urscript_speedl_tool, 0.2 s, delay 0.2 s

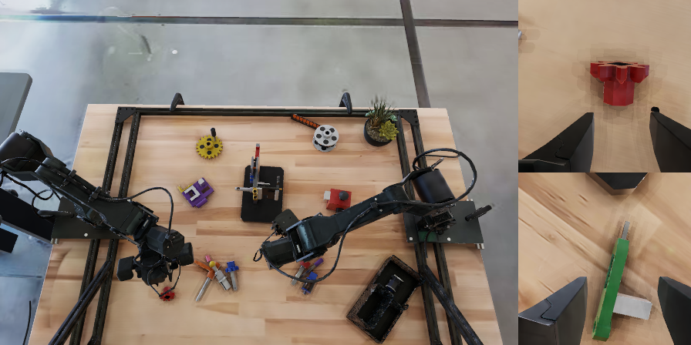R 90 981 239, -12 94 31, 81 -9 59, 38. L -254 986 131, 11 84 -53, -97 -2 -25, 29. Camera 1030, 0 91 41, 100 0 0

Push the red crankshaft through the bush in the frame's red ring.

speedl(in_tool([0.000, 0.000, -0.001, 0.05, -0.01, -1.90]), a=5) # right
rq_move(130) # right
speedl(in_tool([-0.026, -0.022, 0.008, -0.04, 0.62, 0.01]), a=5) # left
rq_move(163) # left
